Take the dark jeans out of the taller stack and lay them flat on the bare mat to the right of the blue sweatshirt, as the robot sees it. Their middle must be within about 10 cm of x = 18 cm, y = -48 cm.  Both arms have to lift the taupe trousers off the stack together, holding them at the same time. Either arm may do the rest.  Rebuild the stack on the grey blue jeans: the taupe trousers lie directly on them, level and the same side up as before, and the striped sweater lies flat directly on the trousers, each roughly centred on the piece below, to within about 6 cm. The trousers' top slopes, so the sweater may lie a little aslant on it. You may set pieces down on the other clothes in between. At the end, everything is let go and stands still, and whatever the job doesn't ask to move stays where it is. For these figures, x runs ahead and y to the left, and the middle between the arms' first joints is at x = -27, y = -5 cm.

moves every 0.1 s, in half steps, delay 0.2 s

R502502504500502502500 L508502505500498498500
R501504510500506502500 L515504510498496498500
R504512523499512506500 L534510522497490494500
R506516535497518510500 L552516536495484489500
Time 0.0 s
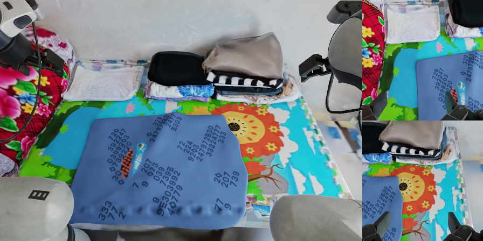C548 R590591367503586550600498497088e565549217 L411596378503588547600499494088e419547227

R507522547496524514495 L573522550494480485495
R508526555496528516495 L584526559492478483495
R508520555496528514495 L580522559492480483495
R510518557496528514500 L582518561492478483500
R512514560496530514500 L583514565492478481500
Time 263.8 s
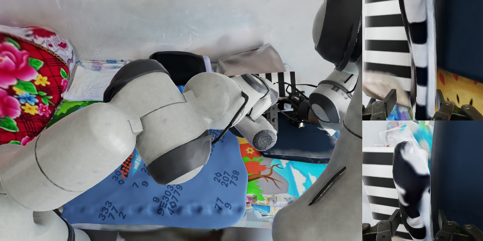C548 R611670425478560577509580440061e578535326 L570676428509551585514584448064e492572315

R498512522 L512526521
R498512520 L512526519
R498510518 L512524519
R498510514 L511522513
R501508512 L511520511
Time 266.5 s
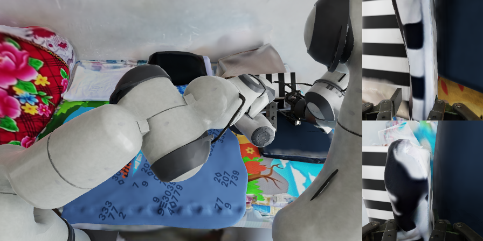C548 R611672429479560577510579440042e577538329 L572679433511551585514584448046e492577318

R496496502500498500460 L497514494498500500460
R496496502500498500460 L497514494498500500460
R498496502 L497512494
R498496502 L497512494
R498496502 L497512494
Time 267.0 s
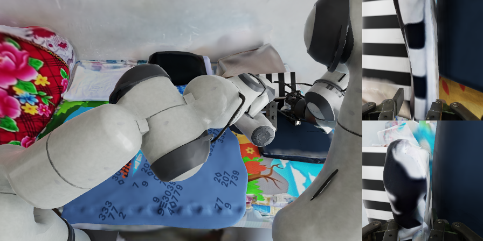C548 R611672429479561577510579440040e577538329 L572679433511551585514584448043e492577318

R498496502 L497512494
R498496502 L497512494
R498496502 L497512494
R498496502 L497512494
R498496502 L497512494
R498496502 L497512494
R498496500 L497512494
L497512494
L497512494
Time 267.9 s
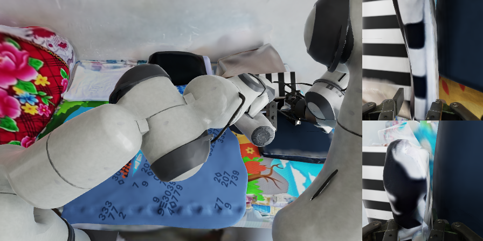C548 R611672429478561576510579440040e577538329 L572679433511551585514584448043e492577318

L497512494
L497512494
L497512494
L497512494
L497512494
R498494500 L497508494
R498492500 L496506496
R496484500 L494496495
R496476502 L494486497
R494466501 L492472499
R494454503 L490458503498502500490
R489444507504504500490 L487444509
R489438507504506502490 L485436512
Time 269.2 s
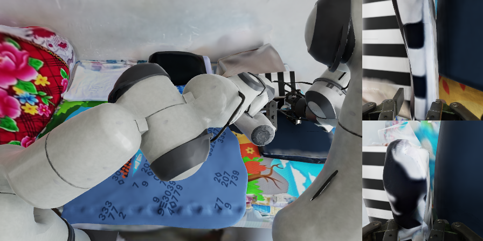C548 R610671429478562576511579439040e577537328 L572678432511552585514584447043e492576318

R487434509504506502490 L482432516502504502490
R485434508506506503490 L482430518502506502490
R484438514506506503490 L482432522504506502490
R484442516506506503490 L481436526504506504490
R483450522504506502490 L480444532504508504490
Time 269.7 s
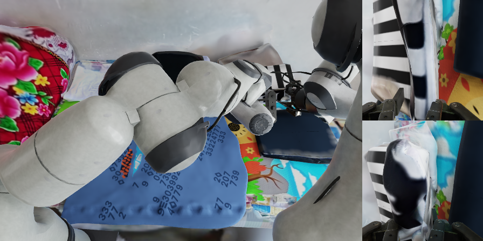C548 R608661432479561577510579440040e576533323 L569669436512552585515583447042e489571319

R485456529504506502490 L482450538504508502490
R489468529 L486462537504506502490
R491476525 L489470531506506505490
R496482522 L493474525506506505490
R500486516 L498478522506506505490
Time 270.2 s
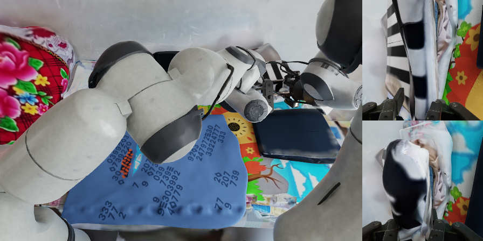C548 R605654436480559578508580441040e575531319 L567661441514552584514583447042e487567320

R502488516 L500478522506506503490
R504488517 L500478522506506503490
R504488515 L502480520506506503490
R507490513 L502482518506506505490
R507492511 L502482514506506505490
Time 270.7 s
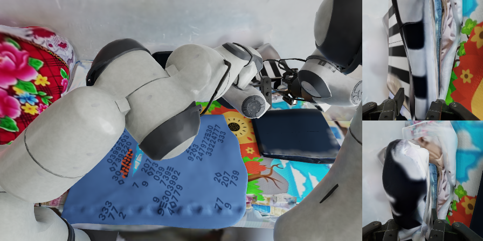C548 R604652438480559578508581441040e574531319 L565660443514552584514583446041e486566322

R507494509 L502484514506506505490
R507494509 L505484513506504503490
R507494509 L505484513506504503490
R507496509 L503486512506504503490
R508498505 L503490508
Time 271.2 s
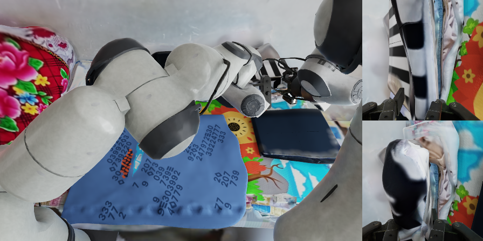C548 R604652439480559578508581441040e574531319 L565659444514552584513584447041e486566322

R508500503 L504494504
R506504499 L502496502
R506504499
R506504499
R506504499
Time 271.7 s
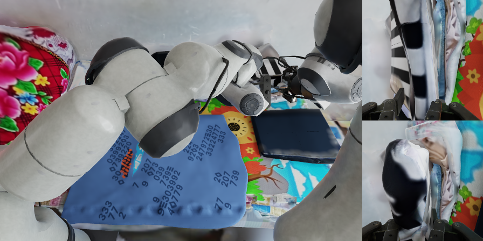C548 R604651440480558579507581442040e574531319 L565658445515551585511585448041e486566322

R506504499
R506504499
R506504499
R504504498
R504504498
R504504500 L502498504
R506502505500502498490 L501498508
R504500515 L500494518
R503498525 L501494526
R504496539502502498490 L500492540504498498490
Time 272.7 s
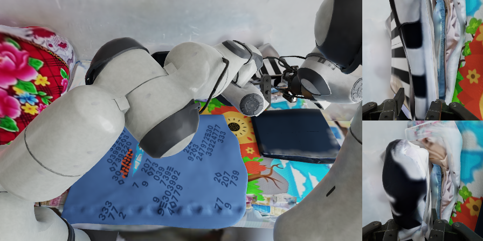C548 R604651440481558579507581442040e574531320 L566658445515550585510585448041e486566323

R503498549504500498490 L499492550
R502502557 L498496558504498500490
R501508563502500498490 L499502564504498500490
R503512567502498498490 L499506566
R503516567502498496490 L501508566502496500490
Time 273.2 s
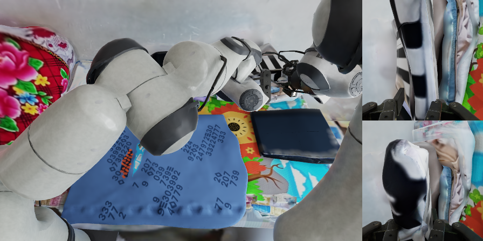C548 R605647446481556580507583444040e574532321 L566655451516548587513586450041e485568325

R505518567502498496490 L501512566
R505518565504498496490 L503512565502496500490
R505518565 L501512564
R505520565504496498490 L501512563504496500490
R505520563506496499490 L501514563504494500490
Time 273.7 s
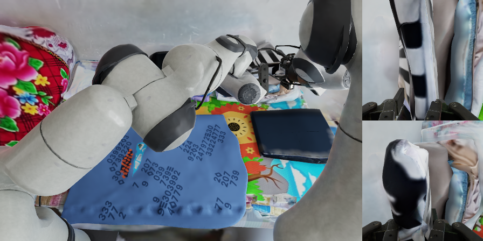C548 R605646456481555582509584446040e573536327 L566654461515545588514587453041e485574331

R505520561506494497490 L502514559504494500490
R505522547504496498490 L501514544
R503520543504496498490 L500514540502496500490
R502520538504496498490 L498512538502496500490
R500518536506496499490 L496510536
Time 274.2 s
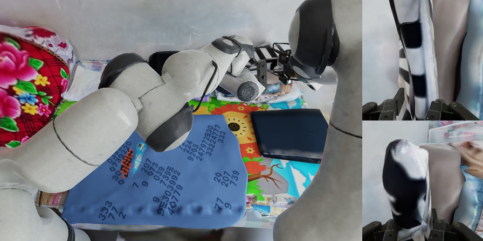C548 R606646464481553583511585449040e572540332 L567655469515542590516589456041e484582336

R501516530504496498490 L497508530502494502490
R501516530504496498490 L497510530
R501516530504496496490 L497510530502494502490
R499516530504496498490 L495510530
R497518528504496498490 L493510527
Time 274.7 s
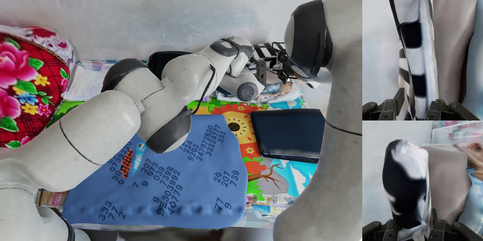C548 R606646468481551584512586450040e572542335 L568655472514540591517589458041e483586338

R495518526504496498490 L493510525
R496518520 L492510521
R496516518 L492508517
R496516514 L492508515
R496514514 L493508513
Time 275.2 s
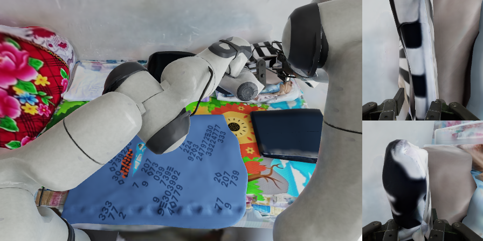C548 R606647470481551584512586451040e572544336 L568655475514538591518590459041e483589340

R497514512 L493508513
R495514511 L493508511
R495512508 L493506509
R498508504 L495502506
L498498502
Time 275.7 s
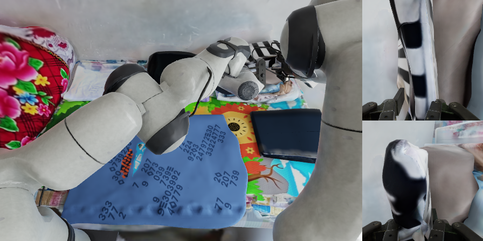C548 R606648472480550584512587452040e572545338 L567656476513539591517590459041e482591341

L498494500
R500496496 L500494500
R500498496 L500494500
R501498494 L500494500
R501498494 L500494500
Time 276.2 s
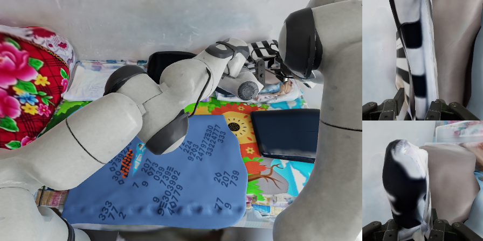C548 R606649473479549584513587452040e572546339 L567657477512540591517590459041e482592341

R501498494 L500494500
R501498494 L500494500
R501498494 L500494500
R501498494 L500494500
R501500494 L498496500
R501500494 L498496500
R501500494 L498496500
R501500494 L498496500
R501502494502500500490 L498498498502500498490
R501506494 L498500498504500498490
R501510492508500501490 L498504498510500499490
R501516492512498499490 L498508498514498500490
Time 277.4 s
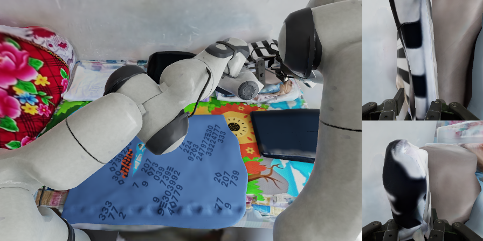C548 R606648473480549585513587453040e572546338 L567657477512539591517590459041e482592341

R501520490516496500490 L498512496520498500490
R501526490518496500490 L500518496524498501490
R501526492516496500490 L498518496522498500490
R500530496516494502490 L498520498522498500490
R500530498516494502490 L498520502524498501490
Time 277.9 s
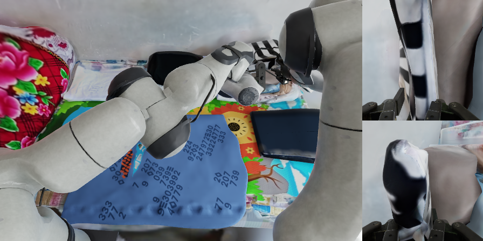C548 R606649472480541589513591461040e572546339 L567657476511534593517592465041e484594339

R498526502514494502490 L498516504522498500490
R500522502512496501490 L497514506520500500490
R500518504506496501490 L499510506514502500490
R500514504 L499506508512502499490
R499510506 L499504508510502499490
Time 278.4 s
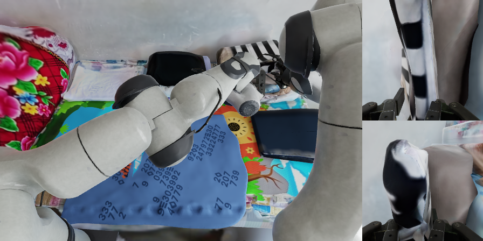C548 R606652470479534592514594468040e573548340 L567660475509526596517595473041e486597337

R499510506 L499502508510502499490
R500510504 L499504508508502499490
R502512504 L499504506506500499490
R502512504 L500504504
R502510504
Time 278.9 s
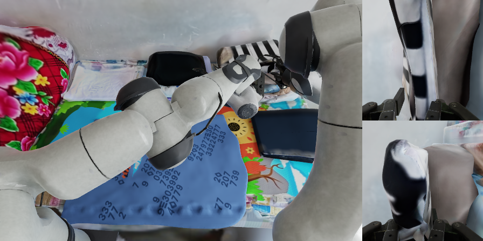C548 R606652471478533592514594470040e574548340 L567660475510523597518595476041e486599337

R500506504 L498498504
R500504504 L496496504
R500502504 L498494502
R500502502 L498496502
R502504502
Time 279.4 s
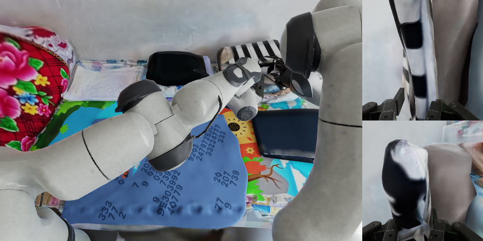C548 R606653471477532592514595470040e574549341 L567661476510521597517596477041e486601337

R502506500
R502506500
R502506500
R502506500
R502506500
R502506498498502500529 L500498498500500500520
R504506498498502500529 L500498498500500500520
R504506498498502500529 L500498498500500500520
R496498502502500500520 L502502496498502500514
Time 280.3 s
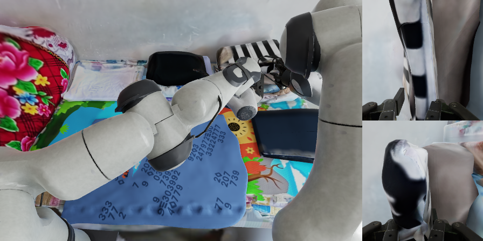C548 R606653471478532592514594470044e574549341 L567660476510521597518596478043e486601337

R489488507504498502509 L509506491
R485484506 L509506489
R485484504 L509508489
R486488502 L509506491
R486490500 L505504492
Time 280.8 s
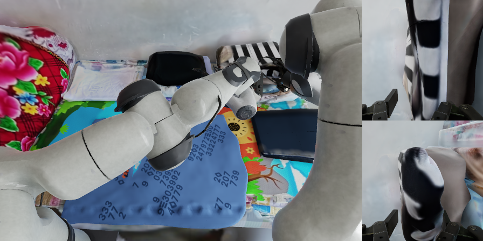C548 R608655471479534592514594468069e575550342 L566660477509520598518596479061e486601337

R488492499 L503502494
R492494497 L500502496
R494496497 L498502496
R499498494 L496502496
R501500492 L496504496
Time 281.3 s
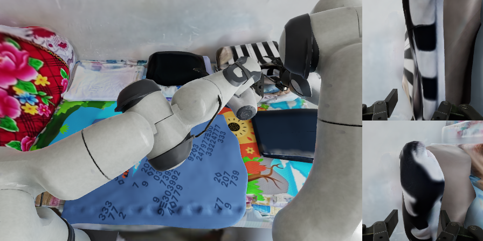C548 R606654472478533592514594470069e574550342 L568660476511521597518596478061e486601337

R501506488 L497504492
R502512484 L495506487
R502520480 L496508483
R505526476 L496508479
R507530475 L494510479
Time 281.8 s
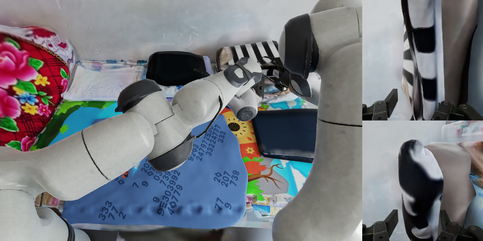C548 R606655471477533592514594470069e574550342 L568661475511521597518596477061e487600336

R509532473 L492510479
R511530471 L490510479500498502506
R515530469 L490508477502498502506
R518524464503502494505 L491504471502498500508
R519520458503502494505 L492500467
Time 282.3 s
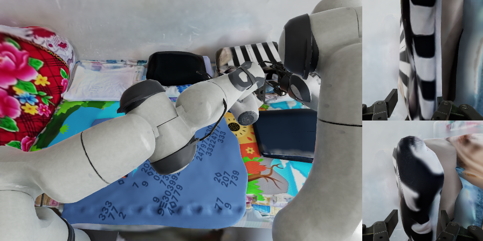C548 R605658467476533591512594469069e574550342 L569663470512522597517596476064e489598333

R522510448505502494506 L491496457502496500506
R521504440504504496500 L491492453
R522490430502504496505 L486482448502496502508
R522474424 L482474446500496504500
R523450418498504498508 L470462440496498504509
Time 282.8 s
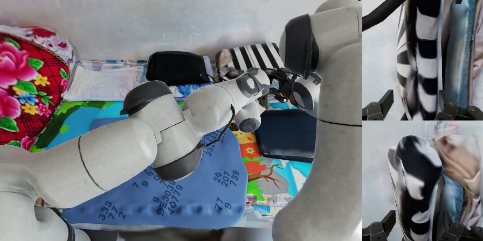C548 R606663461476534591512594468075e575549341 L570665463512523597518595475072e492594327

R522436412494502497505 L463452438493498505506
R518430409488500497508 L448444438487500505509
R518428409484500498500 L436442441483500506505
R515434419482502502500 L419442451481500506505
R510442429482502502500 L406444460481500508500
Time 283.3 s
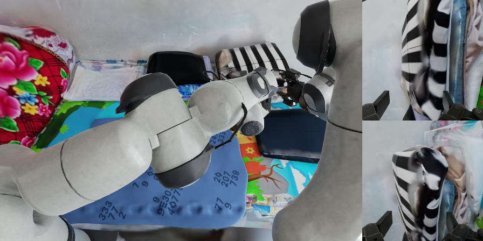C548 R610657450477537590513593465085e576542334 L569658452514526596515595472084e494581317

R504460444484502502500 L417456471485500506500
R501468452482500502500 L416458477485500504500
R503474458482500502500 L416456479487500505500
R506476462482500500500 L424458482489500505500
R508472463482502500500 L421452483487502505500e449422490
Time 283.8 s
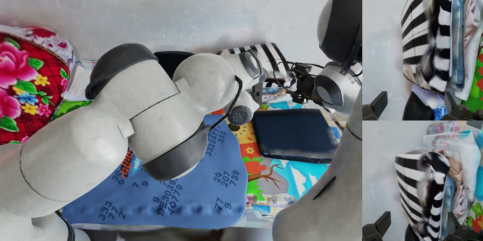C548 R612647442477544587510590457087e578533322 L555650445514537592510592461087e488563311

R508468461482502500500 L419446483487502505500e440418494
R508470463484502500500 L427446486489502505500
R508466461484500500500 L423442488487502505500
R509466459484500500500 L421438487487504507500
R510468461484502500500 L429442490489504507500
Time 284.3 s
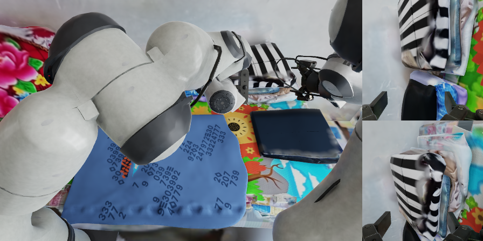C548 R614643439476552582509585448087e578529316 L541644441515546587507588452087e480550310

R510466461484502500500 L425438490491506507500
R508466461484502500500 L427438488491506507500
R508468463486502500500 L433440491493506507500
R505474468490502499500 L452448497497504506500
R505478470492502499500 L462450500497502506500e444460498
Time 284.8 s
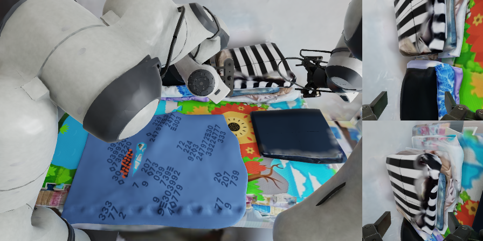C548 R615638435475559576507580440087e579527310 L527638438516555582503582444087e470540309

R505482472490502497500 L470454503499502506500e448466498
R505484472490502497500 L471456505500502504500
R505484474492502497500 L469456511500500502500
R505484476494502497500 L470456517
R505486476 L474458519502498502500
